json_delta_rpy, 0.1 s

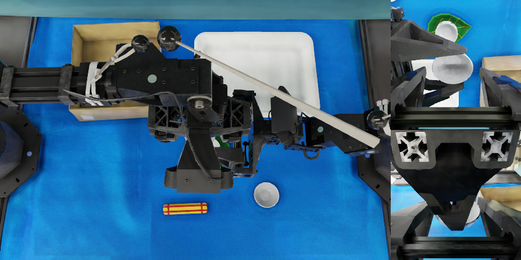R 1 1 207, 2 100 -1, 100 -2 -1, 53. L -1 -1 223, 0 -1 -100, 0 100 -1, 69. Camera -167 5 798, 28 0 -96, 2 -100 0

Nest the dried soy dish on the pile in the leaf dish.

{"right": {"position": {"x": 0.4, "y": 0.1, "z": 0.2}, "grip": 0.17}, "left": {"position": {"x": -0.4, "y": -0.1, "z": -0.3}, "grip": 1.00}}
